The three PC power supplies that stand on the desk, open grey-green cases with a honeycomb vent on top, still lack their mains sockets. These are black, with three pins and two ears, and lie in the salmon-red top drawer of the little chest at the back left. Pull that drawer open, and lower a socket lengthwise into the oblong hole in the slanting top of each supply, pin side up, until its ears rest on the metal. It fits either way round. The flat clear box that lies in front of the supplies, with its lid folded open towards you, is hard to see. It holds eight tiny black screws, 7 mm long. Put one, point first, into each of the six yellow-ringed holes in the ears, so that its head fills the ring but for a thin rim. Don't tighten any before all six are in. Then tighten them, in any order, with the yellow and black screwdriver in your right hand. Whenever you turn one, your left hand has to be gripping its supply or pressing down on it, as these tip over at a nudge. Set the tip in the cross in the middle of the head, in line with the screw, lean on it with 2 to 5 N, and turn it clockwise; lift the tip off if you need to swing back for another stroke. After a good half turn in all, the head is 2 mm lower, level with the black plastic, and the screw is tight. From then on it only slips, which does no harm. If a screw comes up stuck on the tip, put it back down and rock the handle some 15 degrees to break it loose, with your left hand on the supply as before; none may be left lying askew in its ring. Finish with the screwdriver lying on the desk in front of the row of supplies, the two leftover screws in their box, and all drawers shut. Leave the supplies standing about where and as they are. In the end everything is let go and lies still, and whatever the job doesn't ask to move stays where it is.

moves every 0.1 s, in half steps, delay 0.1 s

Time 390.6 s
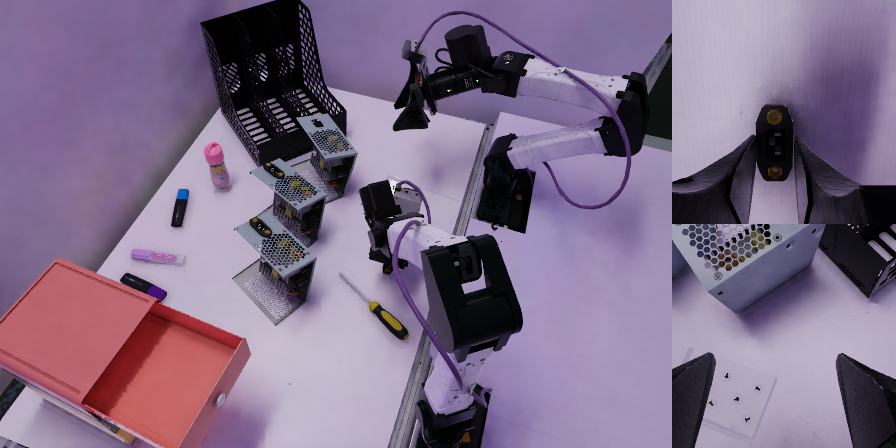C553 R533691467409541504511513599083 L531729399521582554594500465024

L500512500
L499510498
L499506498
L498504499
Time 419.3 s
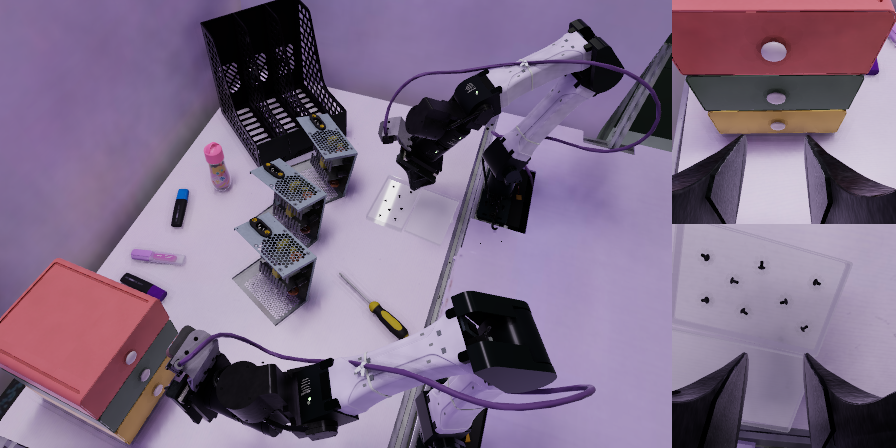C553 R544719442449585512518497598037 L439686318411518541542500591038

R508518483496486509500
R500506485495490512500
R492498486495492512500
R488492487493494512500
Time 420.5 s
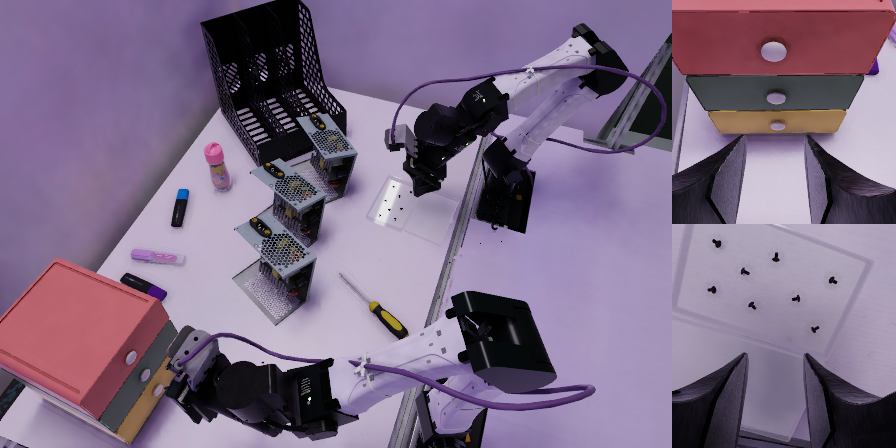C553 R546722440445583507511500599037 L439686318411518541542500591038

hold
hold
R500506494509474481494
R498512484517448464494
R490514480521434453488
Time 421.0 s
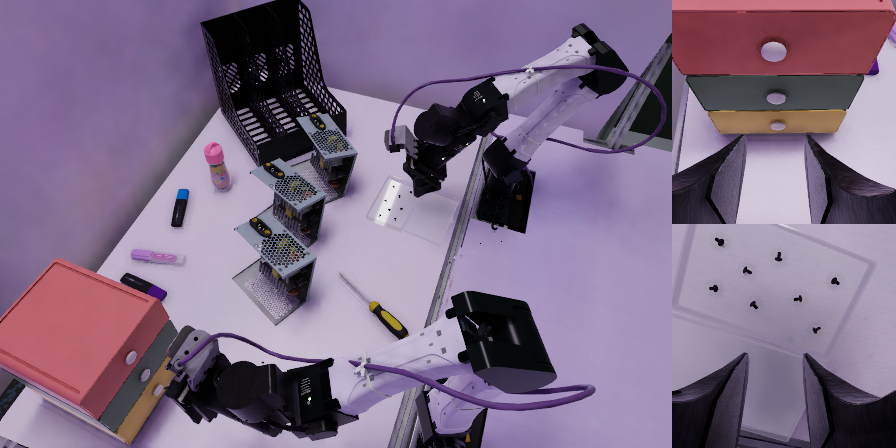C553 R546723439448585504503497600032 L439686318411518541542500591038

R480506479518430450488
R478498481513436455488
R477490483508440461492
R477490485505448464500
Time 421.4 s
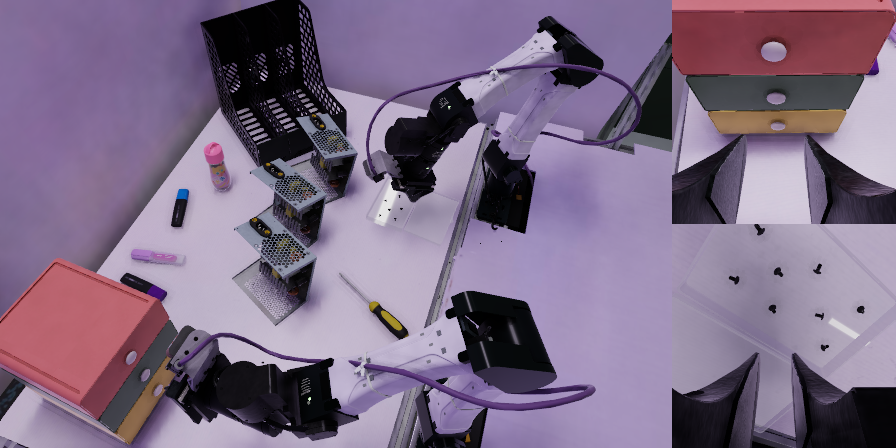C553 R541725435469595499470492595019 L439686318411518541542500591038

R481494491501454467500
R479498491499462473500
R473498493499470480500
R476508494499482488500
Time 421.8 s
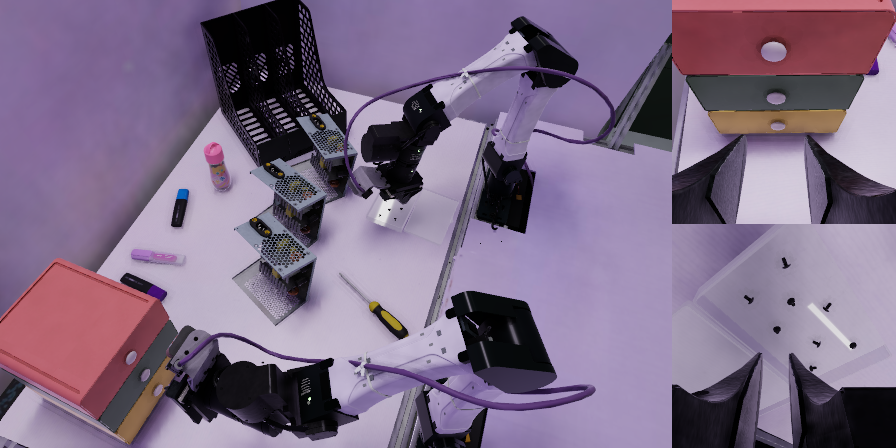C553 R536726433482598495451496587017 L439686318411518541542500591038

R479518497498494494500
R497522505498500494500
R504522507500502494500
R510518508500504492500
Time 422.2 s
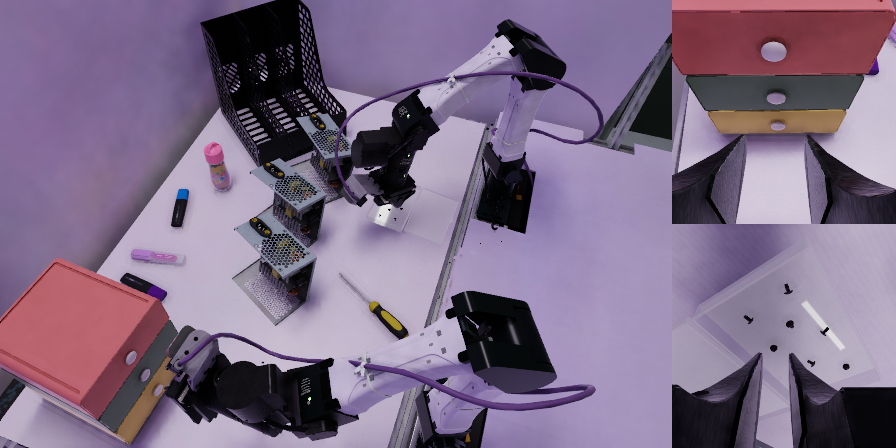C553 R534728432483598494447496585017 L439686318411518541542500591038

R513516509501504489500
R512510507500504492500
R510508508500504492500
R510506508500504494500
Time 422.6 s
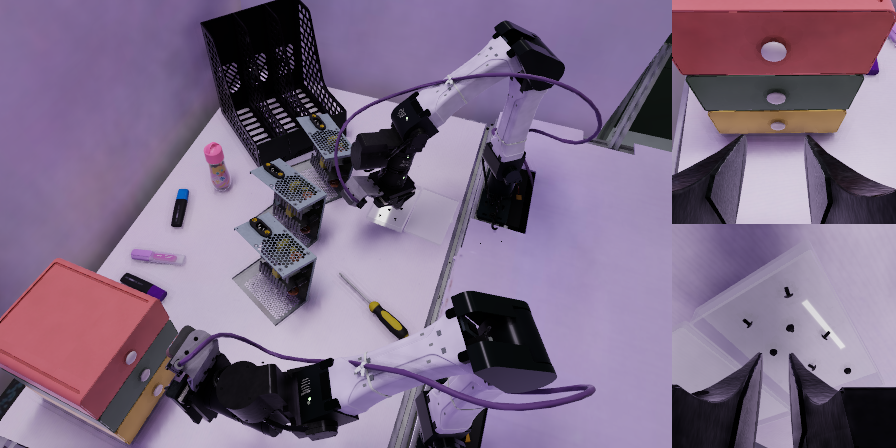C553 R534730433484599494447497585017 L439686318411518541542500591038

R510506508500504494500
R510506506500504494500
R509506504500502494500
R509504502500502494500
R509502502
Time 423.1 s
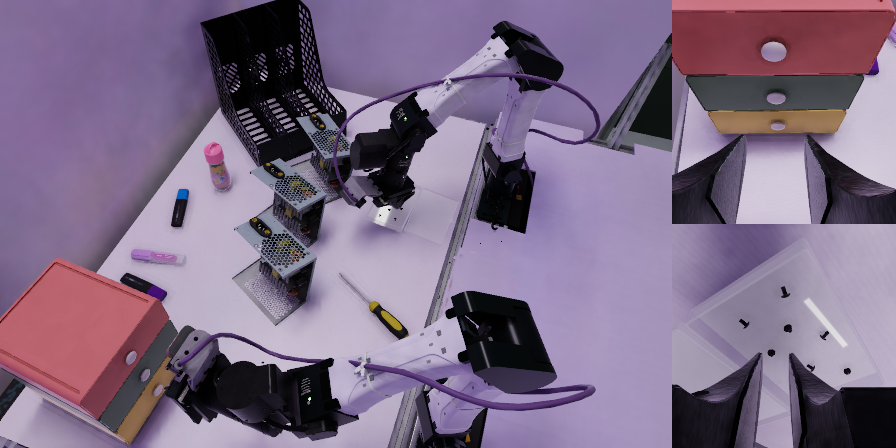C553 R535731433486599494448497585017 L439686318411518541542500591038

R507500502
R504498501
hold
hold
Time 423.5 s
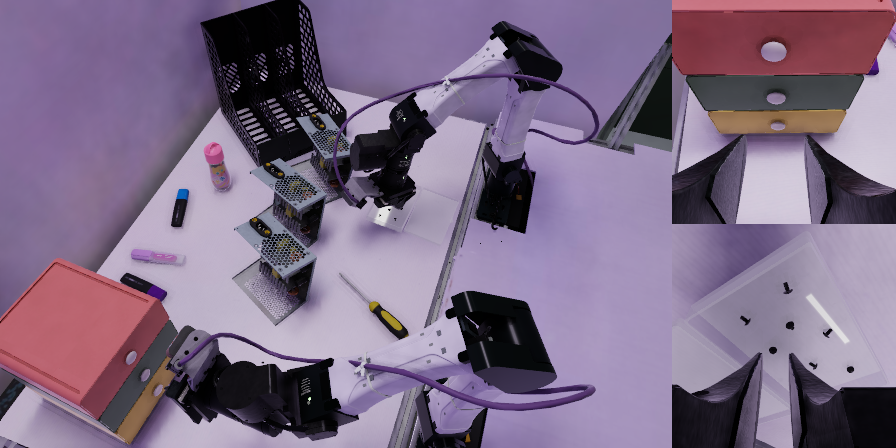C553 R536731434487599494448498585017 L439686318411518541542500591038

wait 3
R499504498499498498500
R501510496501498496500
R501512496
R499510496
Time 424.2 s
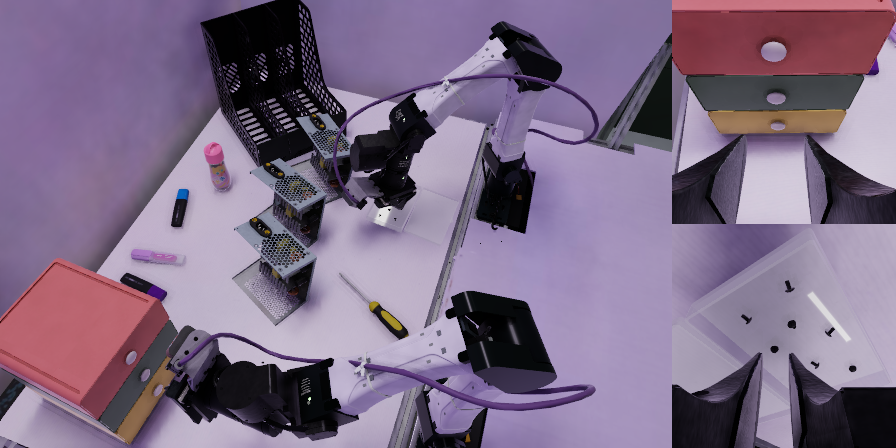C553 R536731434489599495448499586017 L439686318411518541542500591038

R498504499
R495500497
R495500497
R495500497
R495500497
R495500497
R495500497
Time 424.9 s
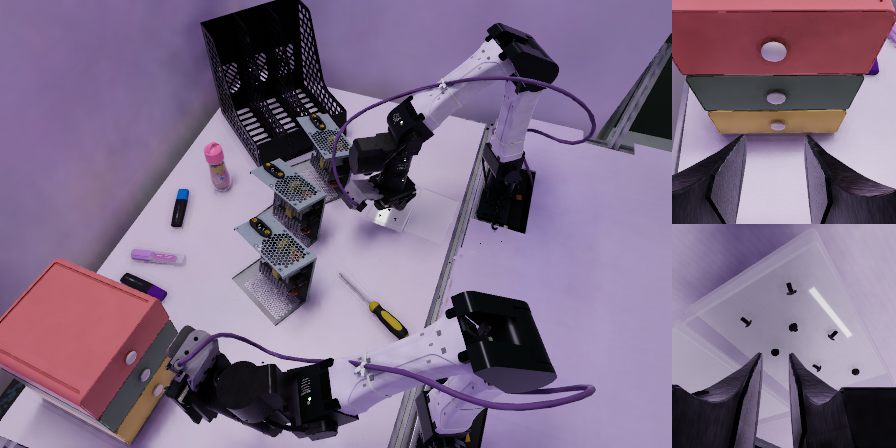C553 R536732434490599495448499586017 L439686318411518541542500591038

R495498497
R495498497
R495498497
R495498497
R495498497
R495498497
R495498497
R495498497
R496498499
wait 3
R500502500499500498500
R502506501
R504512501502500493500
R507516502502500491500
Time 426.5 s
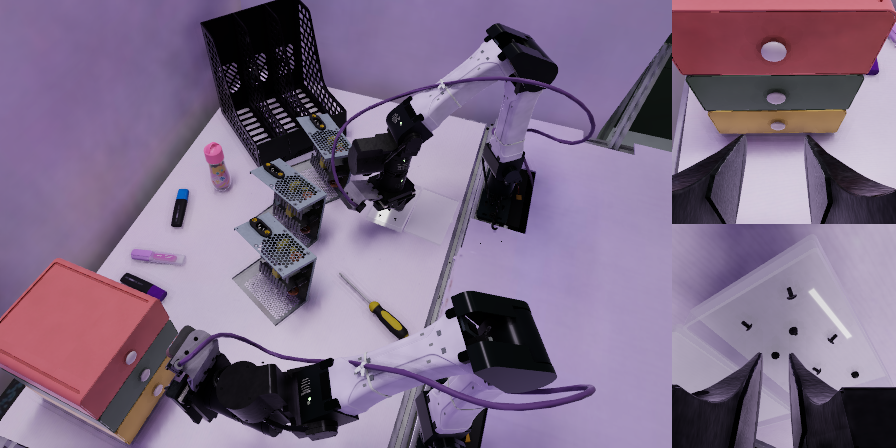C553 R536733433490599495448499585017 L439686318411518541542500591038

R509520504504500491500
R511516503502500491500
R509510504
R507506502
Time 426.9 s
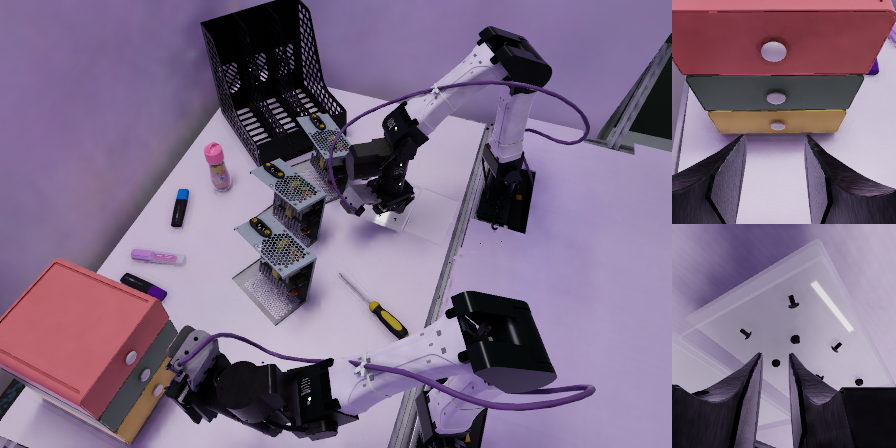C553 R536735433494600496448500585017 L439686318411518541542500591038

R505504503
R505504503
R505504503
R505502503
R505502503
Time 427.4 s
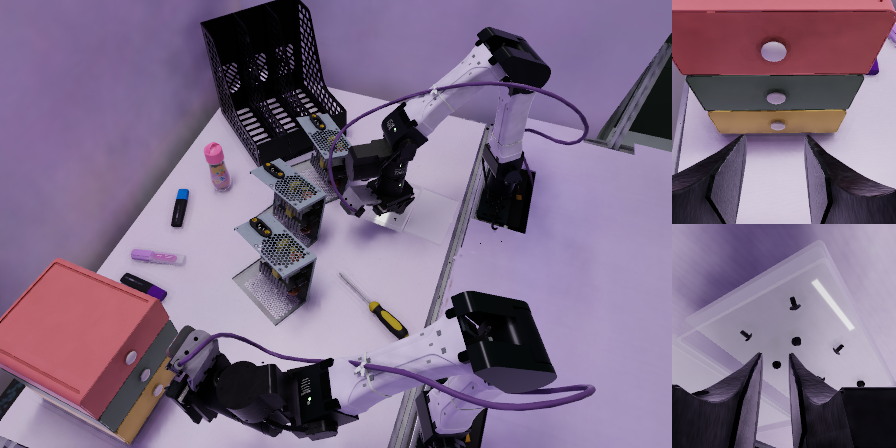C553 R537735433494600496448501585017 L439686318411518541542500591038

R505500503
R505500503
R505500503
R505500503
R504500501
R504500501
R504500501
R504500501
R504500501
R504500501
R504500501
hold
R502502501502500499495
R502502501502500499495
R501502502500500500493
R501500502500500500494
R501502502501500502495
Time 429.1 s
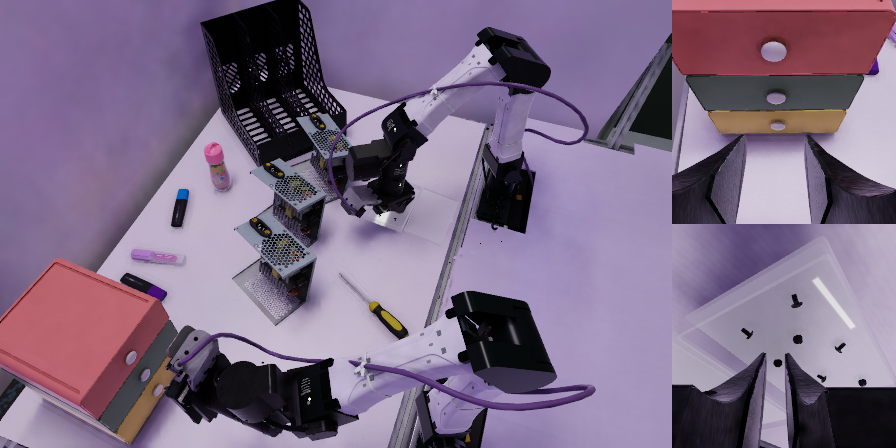C553 R537735433495600496448501585008 L439686318411518541542500591038

R500502500501498502495
R500502500500500500495
R501502502501500502495
hold
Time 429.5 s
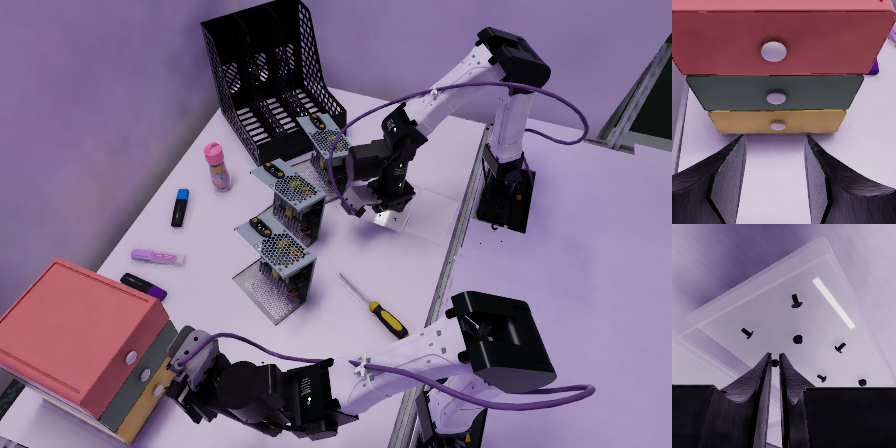C553 R537735433495600496448501585005 L439686318411518541542500591038

R501500502501500502506
hold
hold
hold
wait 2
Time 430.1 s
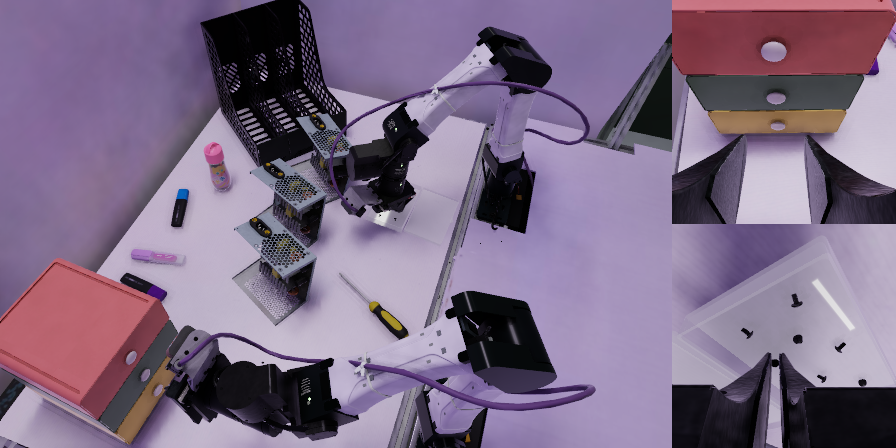C553 R537735433494600496448501585005 L439686318411518541542500591038

hold
R510448508501504498500
R521394515501508496500
R480346520491518521500
R431312521481526551500
R398316529475536575500
R393332535472538580500
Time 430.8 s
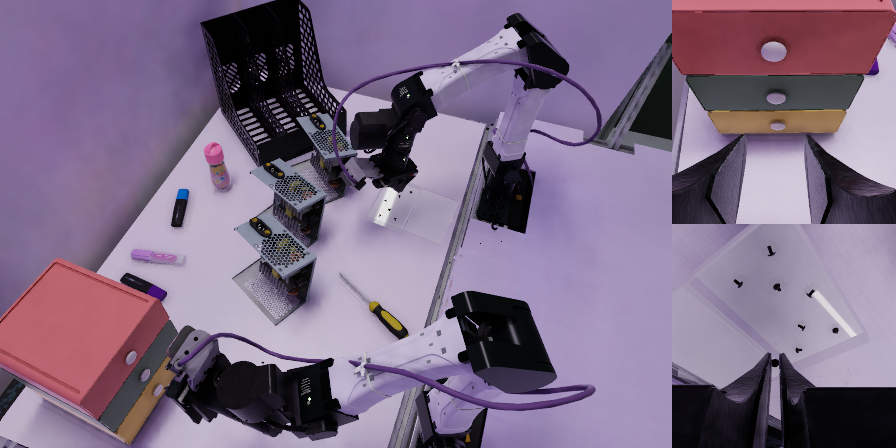C553 R534717437482598493454498589005 L439686318411518541542500591038

R394358537470538581500
R385368535470538587500
R379374537471536593500
R384380539472536595500
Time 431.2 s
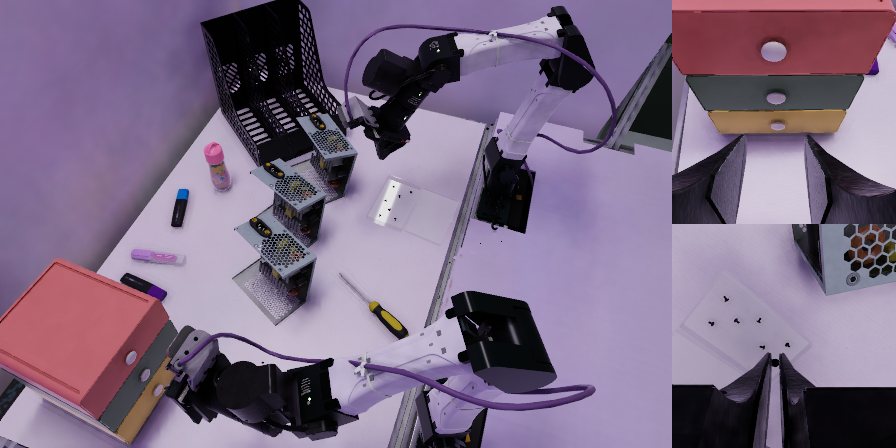C553 R521697446442581491477494597005 L439686318411518541542500591038

R392390544472534597500
R391390548473532598500
R396384551476530604500
R398372552477528608500
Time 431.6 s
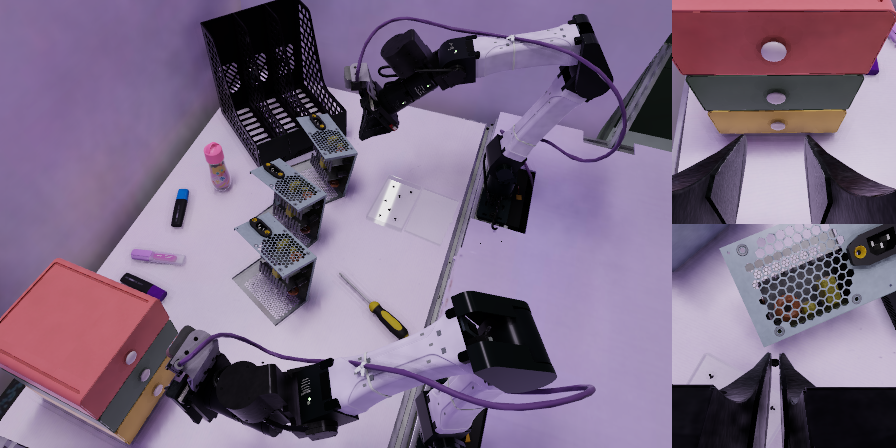C553 R512692454419559497495498600005 L439686318411518541542500591038

R406368550482526609500
R414366550483524608500
R426374547489520598500
R433388545490518587500
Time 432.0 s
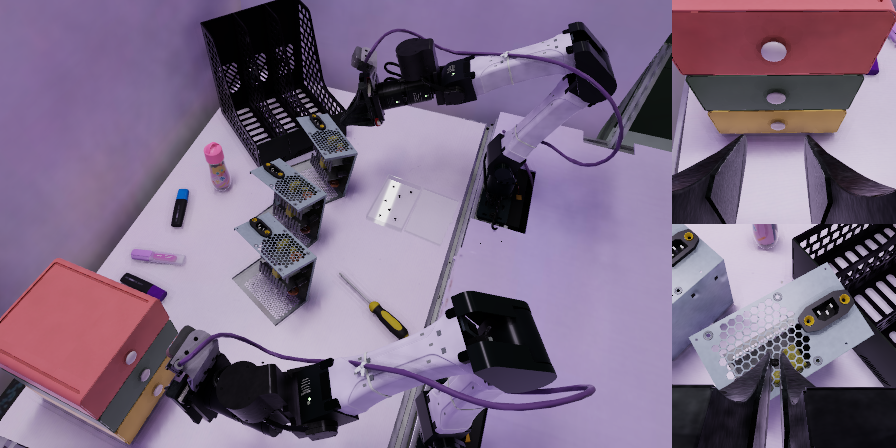C553 R501686462402521506508507599005 L439686318411518541542500591038

R445412542494516570500
R454432537495514557500
R468464527495510535500
R477492521494508518500
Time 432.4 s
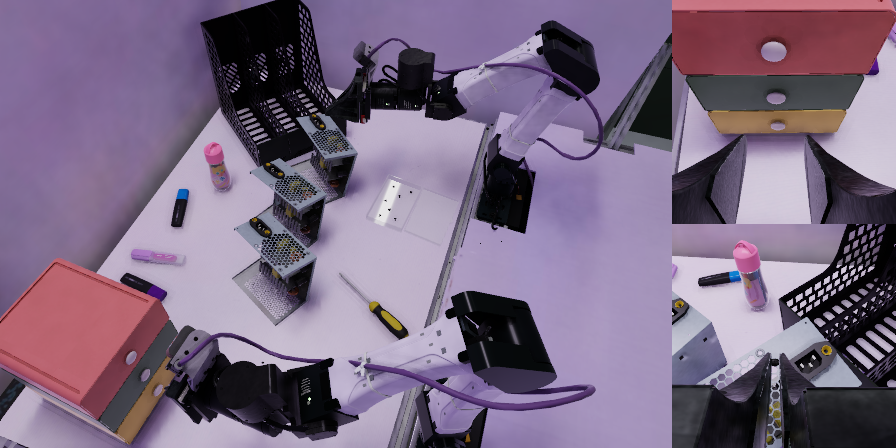C553 R495685466401504511512511599005 L439686318411518541542500591038

R485506514495506505500
R489514511496504499500
R488508509496504499500
R490502509496504501500
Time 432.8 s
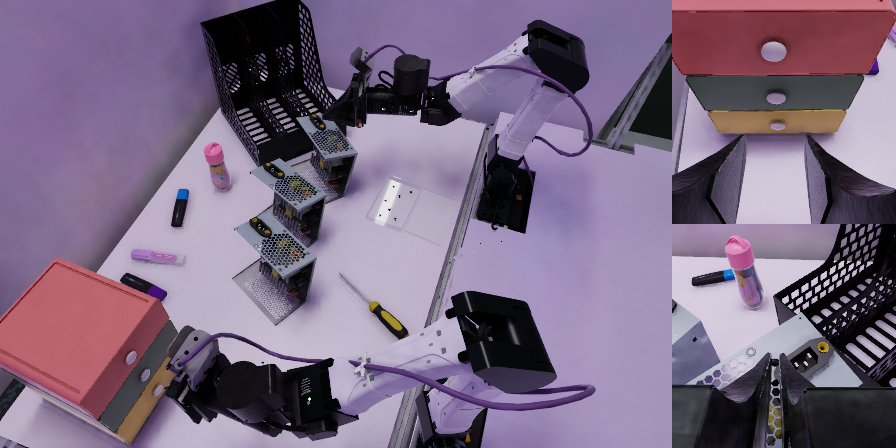C553 R493689467401506512513512598005 L439686318411518541542500591038

R489498507497504503500
R491492506497504505500
R491490506497504505500
R492486508498504507500
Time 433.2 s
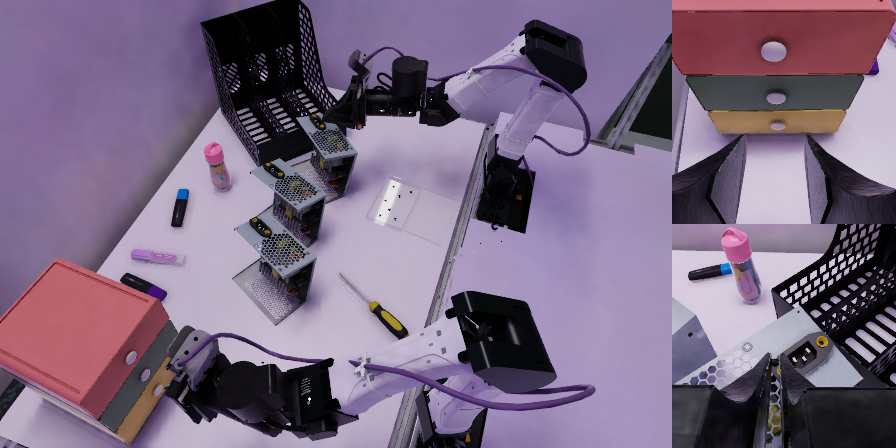C553 R493691467401507513513512598005 L439686318411518541542500591038

R489484507498504507500
R489484507498504507500
R491484506498504507500
R491478506498502509500
R493474504500502508500
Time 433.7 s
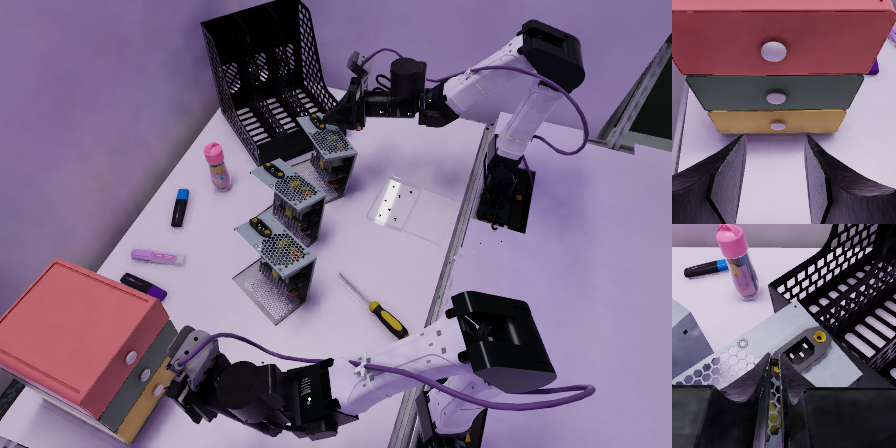C553 R493692468401508514515514598005 L439686318411518541542500591038

R492476502500500508500
R494480502
R494482502
R496486501
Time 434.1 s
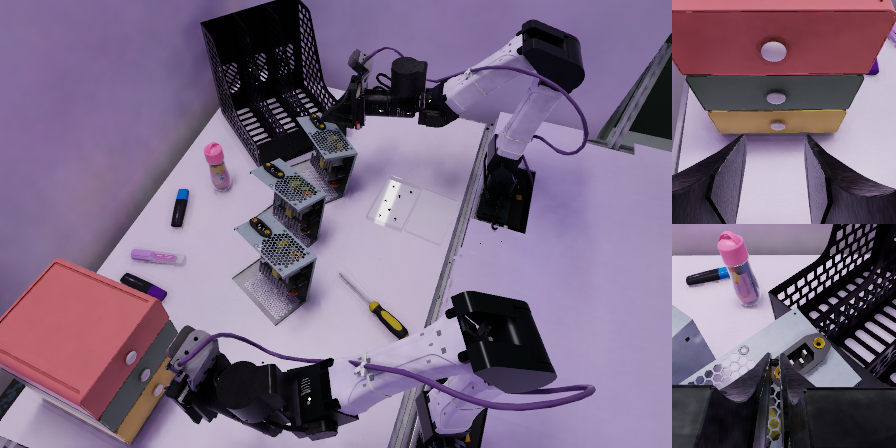C553 R493690468401506514515514598005 L439686318411518541542500591038

R496490501
hold
hold
hold
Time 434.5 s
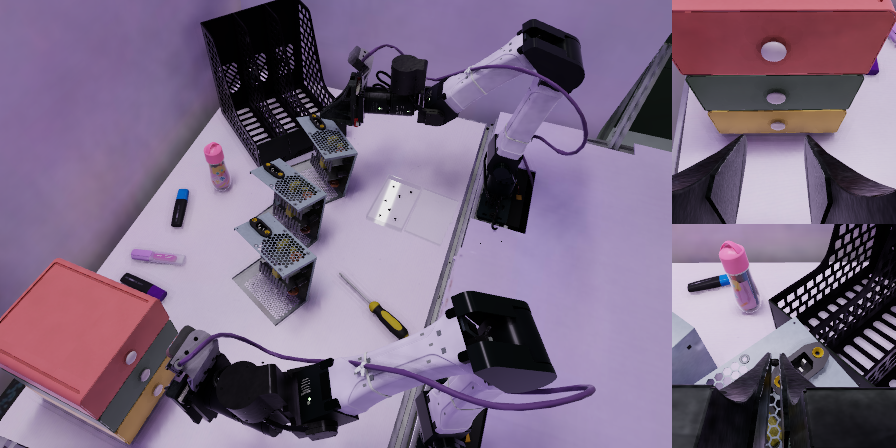C553 R492689469401504515515514598005 L439686318411518541542500591038

R501504498
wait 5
R501508498
R504514493499498496500
R504516493
R504516493
R505516495
R505516495
R505516497
R505516497
R505514497
R505516497
R505514497
R503512497
R501504498
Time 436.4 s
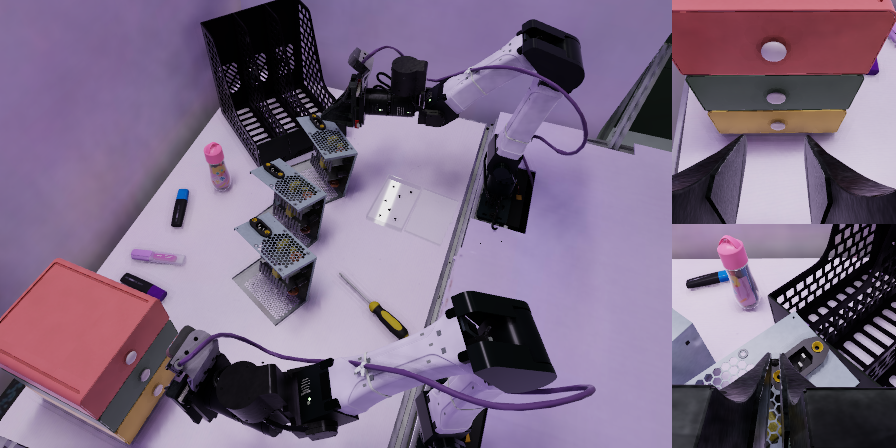C553 R493691468401506515515514598005 L439686318411518541542500591038

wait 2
R499508498499500498500
R498514499499500496500
R496520499498500494500
R496522499498500494500
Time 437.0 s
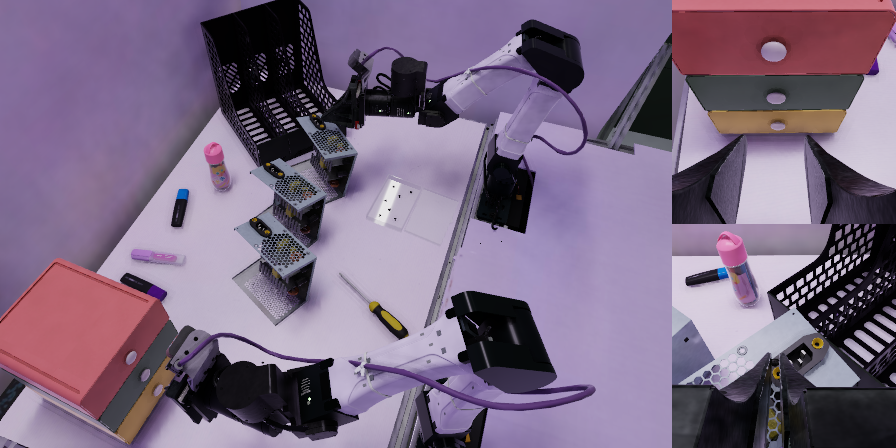C553 R493692468401507515515514598005 L439686318411518541542500591038

R496522499500500494500
R496518499500500494500
R498512499
R498506499
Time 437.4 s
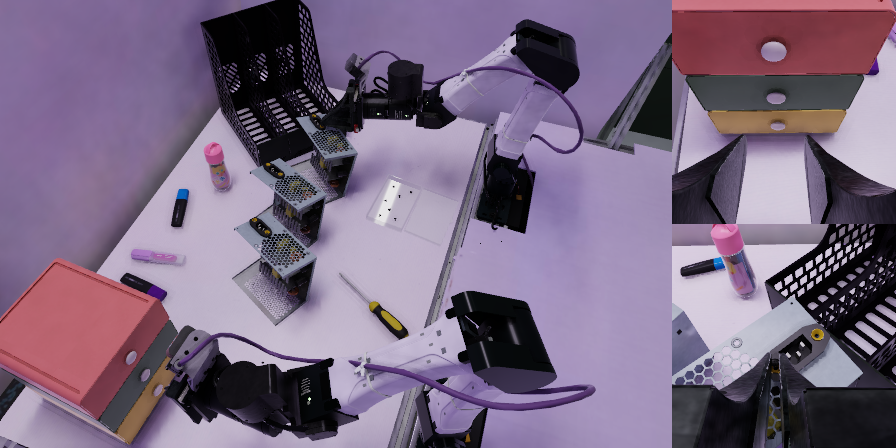C553 R492695469402510515516515598005 L439686318411518541542500591038

hold
hold
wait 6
R499502498500500500514
R499502498500500500509
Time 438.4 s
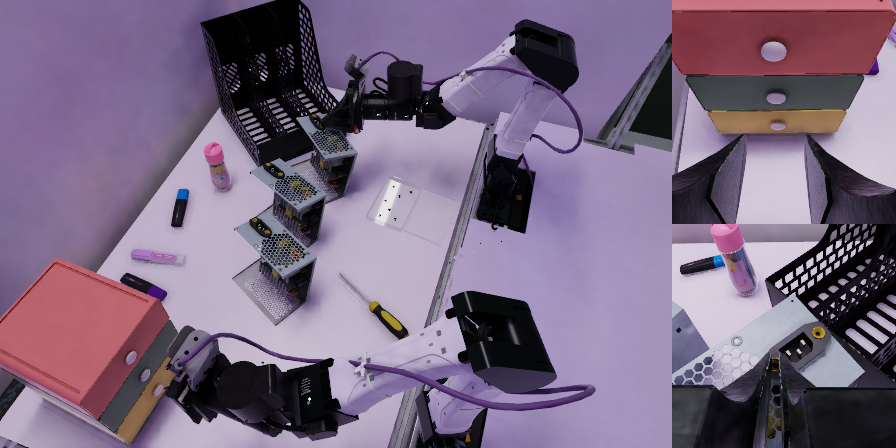C553 R492695468402510514516515598006 L439686318411518541542500591038

R499500498500500500507
hold
R501498504
R499498504
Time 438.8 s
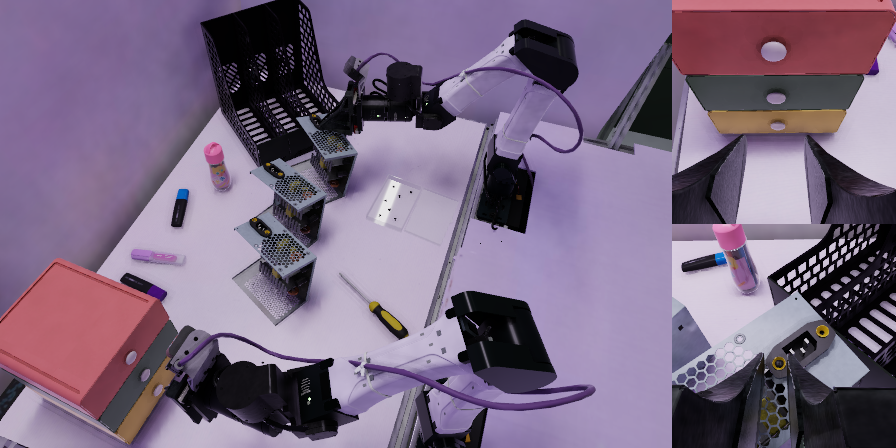C553 R492696468402511514515515598015 L439686318411518541542500591038

R499496504
R501498504
R501498504
R501496502
R501496504
R501498504
R501498504
R501498502
R554510485504492468500
R608522471508482436500
R640510452517472419500
R644498441528464418500
R628512437532456419500
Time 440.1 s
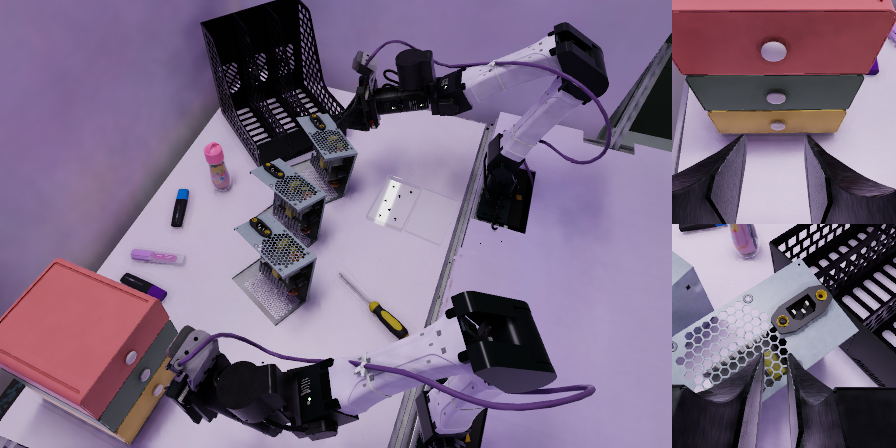C553 R503691465404527510513507599015 L439686318411518541542500591038

R621536432533452416500
R609556435532450417500
R602554439533448423500
R586554444533446429500
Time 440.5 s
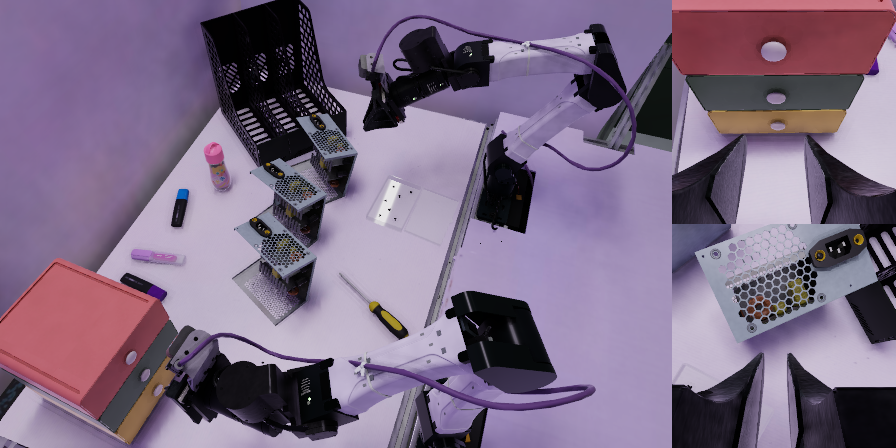C553 R517690457417555499493490599015 L439686318411518541542500591038

R577556446532444433500
R565564449532444435500
R557566451531444440500
R547572452531442444500
